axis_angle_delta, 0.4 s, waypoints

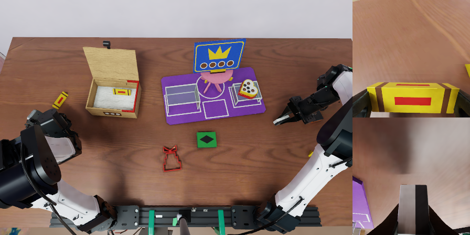R 337 -375 48, -18 47 -87, -93 -37 -1, 17. L 311 516 44, 40 76 -51, 88 -47 -1, 71. Camera 67 36 793, 35 -1 -94, 0 -100 1

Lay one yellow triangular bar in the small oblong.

right position: 0.0 0.0 0.1; rotation: -0.49 -0.87 0.01 0.1; gripper: 0.0
left position: 0.2 0.0 0.5; rotation: 0.32 -0.95 0.01 0.6; gripper: 3.0
